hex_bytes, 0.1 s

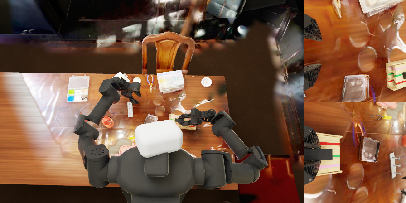R 182 1293 338, -71 70 9, 11 -1 99, 22. L -105 1258 485, 48 87 -12, -24 0 -97, 44. Camera 1345, -1 94 35, 100 1 0

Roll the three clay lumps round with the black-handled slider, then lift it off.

7CF8007CF800800800FFF800800800800800800846
